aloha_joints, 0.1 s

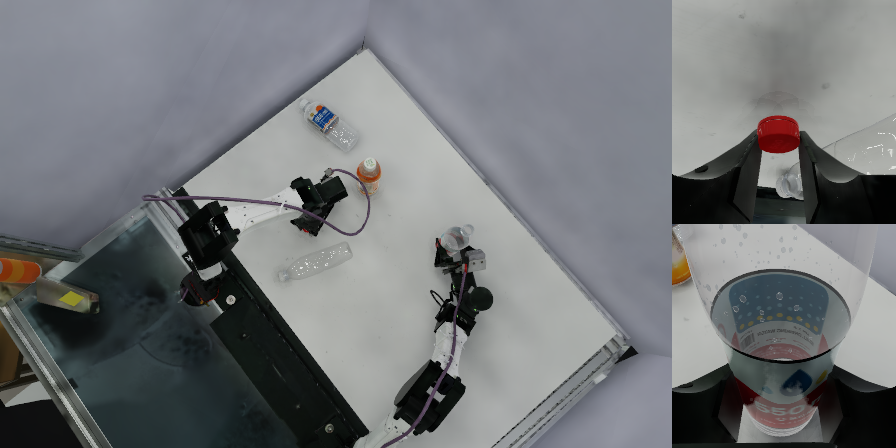R joints 15 143 91 47 -48 -1, 568 -41 66, 48 88 -6, 87 -48 -5, 52. L joints -10 105 71 -55 0 -30, 292 238 40, 2 0 -100, 36 -93 1, 30. Camera 223 27 1247, 11 14 -98, 77 -63 0
[-0.167, 1.827, 1.243, -0.963, 0.003, -0.530, 0.33, 0.257, 2.499, 1.591, 0.819, -0.832, -0.018, 0.57]

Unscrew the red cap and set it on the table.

[-0.156, 1.850, 1.212, -0.947, 0.004, -0.509, 0.00, 0.263, 2.516, 1.620, 0.876, -0.801, 0.000, 0.12]
